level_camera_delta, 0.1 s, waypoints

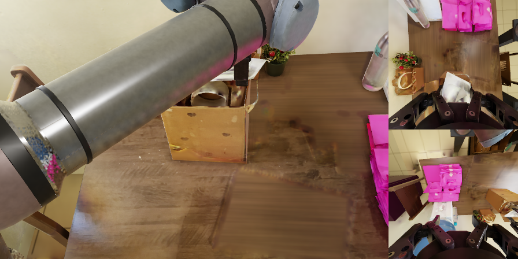R 411 383 342, 3 88 48, -100 -2 10, 87. L 44 543 531, -1 100 -1, -11 -1 -99, 69. Camera 814, -8 81 58, 99 10 0

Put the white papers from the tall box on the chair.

L500481497501499500462
